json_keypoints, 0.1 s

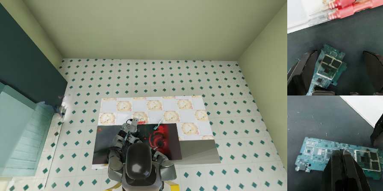R 266 114 14, 58 64 -51, 79 -58 18, 0. L 318 68 14, 23 -6 -97, -27 -96 0, 63. Camera 3 -8 1156, 50 0 -87, 0 -100 0
{"right": {"points": [196.2, 37.2, 74.5, 258.0, 119.5, 11.9, 273.9, 107.9, 15.6]}, "left": {"points": [290.7, 75.7, 130.9, 306.4, 27.8, 14.3, 329.1, 108.1, 14.2]}}

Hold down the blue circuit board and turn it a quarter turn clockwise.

{"right": {"points": [196.0, 37.2, 74.8, 257.5, 119.4, 11.9, 273.7, 107.6, 15.7]}, "left": {"points": [291.3, 76.9, 132.1, 307.5, 29.5, 15.2, 330.4, 110.7, 15.8]}}
